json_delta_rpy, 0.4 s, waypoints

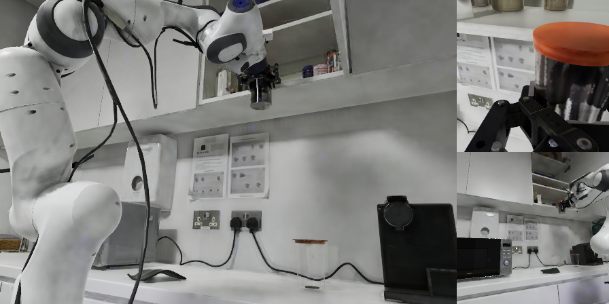R 539 -149 635, 95 27 -19, 27 -96 1, 73. Camera -355 -561 130, 83 49 27, 50 -86 4

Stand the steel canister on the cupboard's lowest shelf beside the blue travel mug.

{"arm": {"position": {"x": 15.7, "y": -10.4, "z": 134.3}, "rotation": {"roll": 0.2, "pitch": 1.7, "yaw": -2.1}, "grip": 0.37}}
